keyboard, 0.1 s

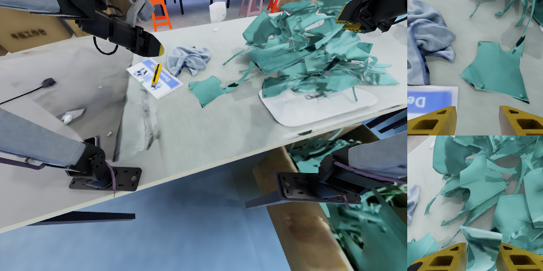R 406 165 487, -17 57 80, 92 38 -8, 22. L -155 221 470, 65 60 46, 66 -15 -74, 33. Camera 415, -2 85 52, 100 2 0

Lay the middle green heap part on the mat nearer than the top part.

R> a11 f4 s8 j1 x22 L> a12 r6 s3 q2 j1
